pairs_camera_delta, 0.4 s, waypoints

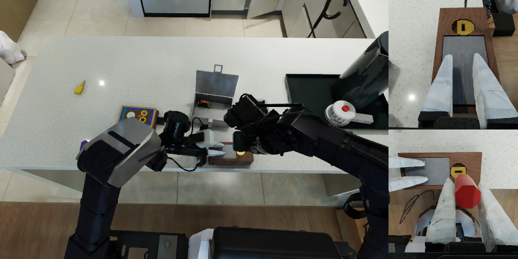R 148 28 593, 0 9 100, 100 1 0, 19. L 81 61 674, 95 14 29, -1 91 -41, 17. Camera 691, 0 -43 -90

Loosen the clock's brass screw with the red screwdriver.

R: position x=-2 y=+6 z=+12 rotation rx=-0.3 ry=+0.0 rz=-0.2 grip=-19 | L: grip=-1
